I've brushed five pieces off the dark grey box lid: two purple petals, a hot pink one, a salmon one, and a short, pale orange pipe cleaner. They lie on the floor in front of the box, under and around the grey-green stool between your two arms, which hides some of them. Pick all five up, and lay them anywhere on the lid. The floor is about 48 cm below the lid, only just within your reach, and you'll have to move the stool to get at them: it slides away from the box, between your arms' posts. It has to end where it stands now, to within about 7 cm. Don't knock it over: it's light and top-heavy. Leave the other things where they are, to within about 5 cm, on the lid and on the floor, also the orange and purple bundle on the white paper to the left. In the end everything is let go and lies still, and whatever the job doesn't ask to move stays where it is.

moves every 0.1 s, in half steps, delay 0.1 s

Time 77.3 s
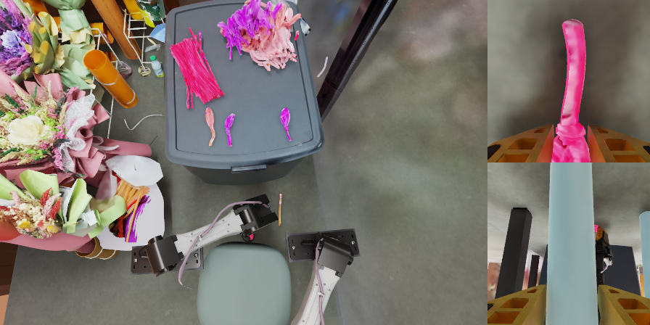C571 R521782192503564577400508497035 L500828273497600505585500553022

L491502497499500502479
L491502497
L491502497
L491502497
L491500497
L491500497
L492500497
L494500498
L496500499
L496486499
L497470501
L500428506499500502490
L530388522
L573354544508500490490
L594388556511500483490
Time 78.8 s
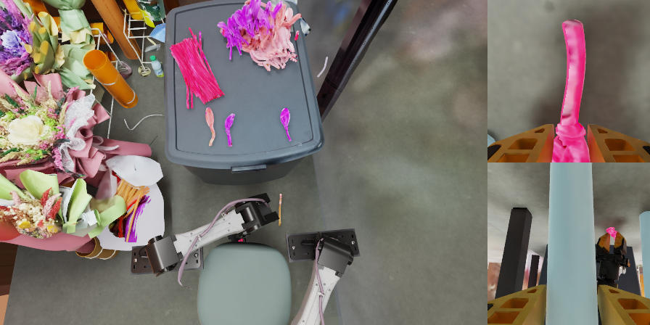C571 R521782192503564577400508497035 L488817268486599500585512552022

L588386556513500483490
L555374542510498491490
L537352537510498495490
L550342544514498490490
L555340548517498489490
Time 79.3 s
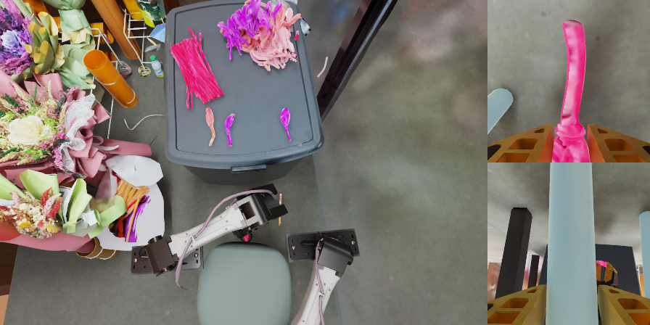C571 R521782192503564577400508497035 L494793271488599501585510551022

L551340547517498489490
L546340543519498490490
L541342534519498490490
L540342530521498489490
L542340526521500489490
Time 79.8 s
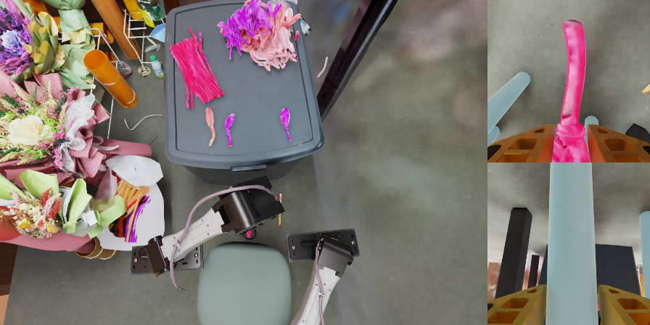C571 R521782192503564577400508497035 L496763273487599505585509551022

L541340522523500489490
L541342522523500489490
L538342525524500487490
L536344535521500489490
L537344544521502489490
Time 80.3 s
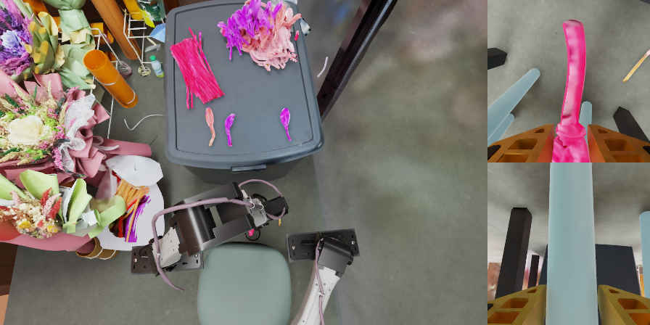C571 R521782192503564577400508497035 L497733273484598510587508549022

L545350563521504484490
L550352578521506482490
L543368591519508484490
L534384598518508485490
L529402600516510487490
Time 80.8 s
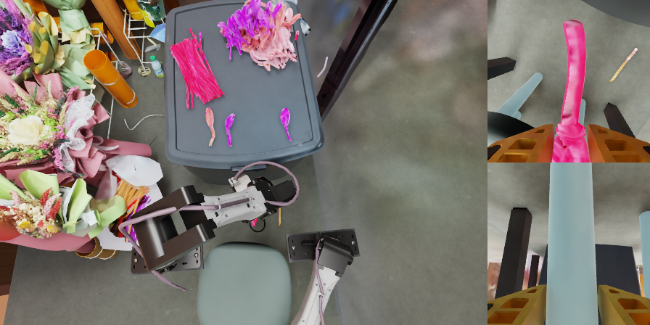C571 R521782192503564577400508497035 L501711283485598514588506547022

L525410599516510487490
L522420602513512488490
L518428602512512490490
L513442603510512491490
L510454600507512494490
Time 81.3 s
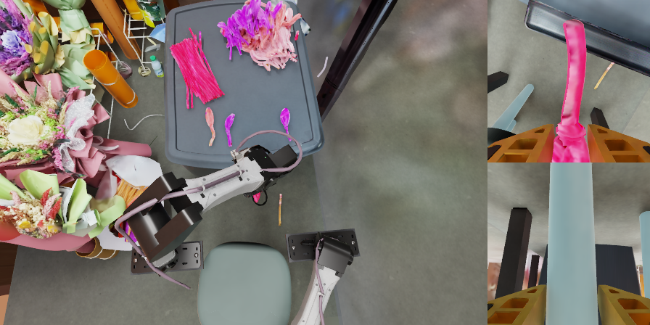C571 R521782192503564577400508497035 L503701300490598516590502543022

L508460599507512494490
L510462600505514491490
L510464600505514491490
L508466601503514492490
L508470599503516492490
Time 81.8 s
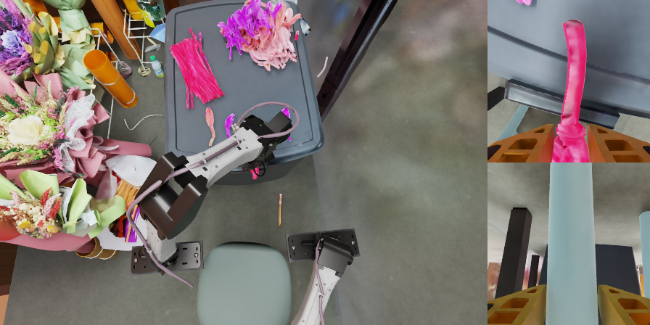C571 R521782192503564577400508497035 L502699318491599514592503538022

L508474601503516491490
L506478600502518490490
L506482598499520491490
L505486589499522491490
L506490581499522491490
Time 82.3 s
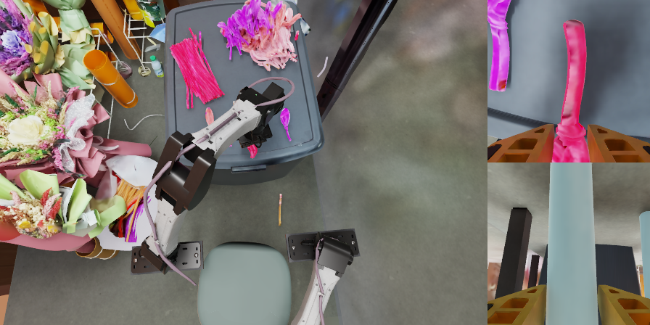C571 R521782192503564577400508497035 L502701335493599509596504529022

L507488562499520491490
L508486552502518490490
L508484541502516490490
L508484537503514491490
L505486534503510492490
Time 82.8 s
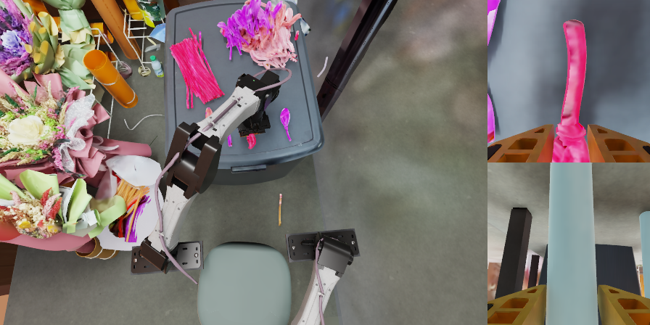C571 R521782192503564577400508497035 L503705342496600503598503517022

L503490531505508493490
L503490531507504494490
L504490529509500493490
L504484529511498493490
L502484529509498493490
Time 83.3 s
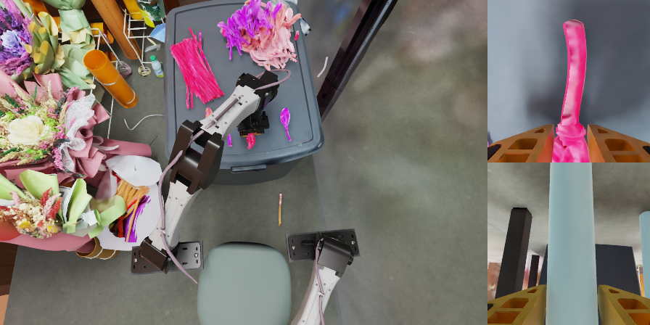C571 R521782192503564577400508497035 L503708342496600500599504513022

L500490528509498493490
L502492529510498495490
L502490524508498495490
L501490522508498496490
L501486522508498495490
